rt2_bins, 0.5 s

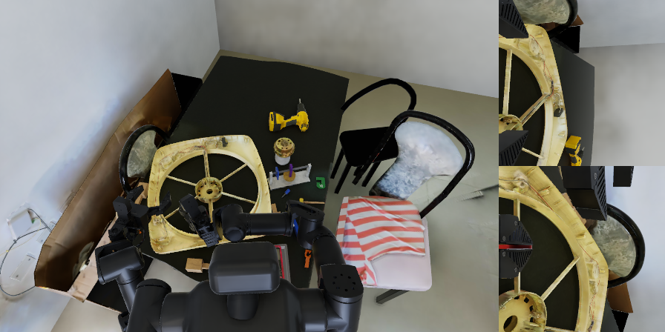R 443 241 131, 66 52 -55, 60 -80 -3, 5. L 481 329 220, 92 -28 -27, -29 -96 2, 108. Camera -105 -22 1185, 57 -1 -82, -4 -100 -2

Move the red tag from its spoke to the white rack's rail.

0 145 72 176 128 126 114 255 128 128 128 128 128 128 0
